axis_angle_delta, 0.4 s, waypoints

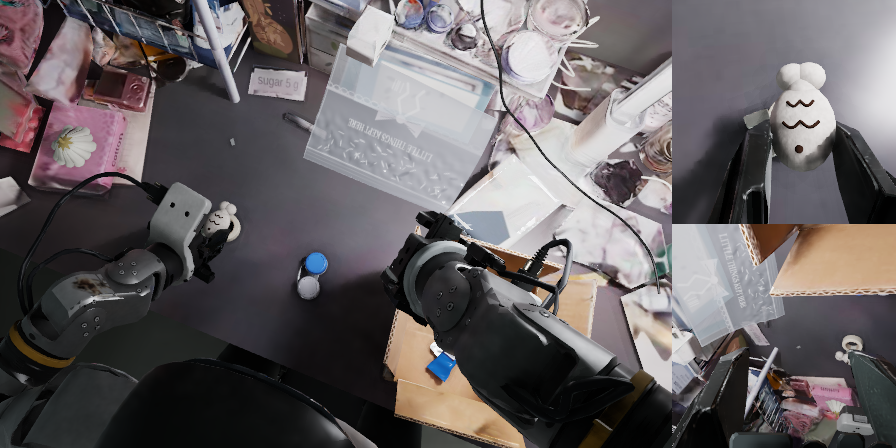R 229 -35 232, 39 32 -87, -92 18 -35, 53. L 207 200 47, 67 -10 -74, -13 -99 2, 28. Camera 99 -14 727, 24 10 -97, 37 -93 0

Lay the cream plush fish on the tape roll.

right position: 0.0 0.0 0.0; rotation: 0.69 -0.08 -0.71 0.1; gripper: 5.4
left position: -0.2 0.3 -2.2; rotation: 0.99 0.09 -0.06 0.7; gripper: 4.4
